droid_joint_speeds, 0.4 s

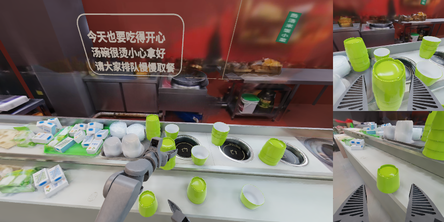R joints -87 -17 -22 -104 -9 -3 15, 335 49 -15, 61 61 -50, 70 -71 0, 119. L joints 64 3 19 -126 3 52 -2, 577 23 158, 81 -29 -51, -34 -94 0, 119. Base. Camera 59 23 734, 84 -1 -54, -1 -100 0

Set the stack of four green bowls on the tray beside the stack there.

[0.00, 0.00, 0.00, 0.00, 0.00, 0.00, 0.00, 0.01, -0.12, -0.05, 0.01, 0.22, -0.01, -0.12, 0.01, 0.34, 0.001, 0.000, 0.000]
